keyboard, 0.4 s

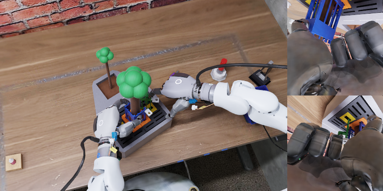R 66 976 459, -25 97 -2, 62 14 -77, 73, tips -68 -124 232, -66 -211 233, -26 -148 133, -5 -150 127, 11 -158 120. L -36 965 429, 51 74 43, -64 -1 77, 50, tips -78 139 218, -78 202 218, -34 149 119, -15 153 120, 4 157 115. Camera 1112, 0 89 46, 100 0 0

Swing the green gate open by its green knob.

R> a10 w19 z2 L> s1 x46
